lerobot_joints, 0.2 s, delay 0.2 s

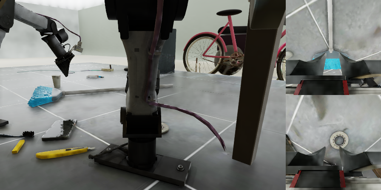R joints 25 52 37 -44 4 5, 189 -232 93, 48 16 -86, 31 -95 0, 51. L joints 7 114 100 -58 24 47, 437 317 127, 35 -37 -86, -70 -72 3, 47. Camera -363 -467 263, 89 38 -24, 39 -92 0
{"right_j1.pos": 24.6, "right_j2.pos": 52.4, "right_j3.pos": 37.2, "right_j4.pos": -44.3, "right_j5.pos": 3.5, "right_j6.pos": 5.4, "right_grip.pos": 58, "left_j1.pos": 6.8, "left_j2.pos": 113.7, "left_j3.pos": 100.4, "left_j4.pos": -57.5, "left_j5.pos": 23.8, "left_j6.pos": 46.5, "left_grip.pos": 54}

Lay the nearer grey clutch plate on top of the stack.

{"right_j1.pos": 24.3, "right_j2.pos": 52.9, "right_j3.pos": 48.9, "right_j4.pos": -52.8, "right_j5.pos": 3.2, "right_j6.pos": 4.8, "right_grip.pos": 67, "left_j1.pos": 6.8, "left_j2.pos": 113.6, "left_j3.pos": 100.4, "left_j4.pos": -57.5, "left_j5.pos": 23.8, "left_j6.pos": 46.5, "left_grip.pos": 55}
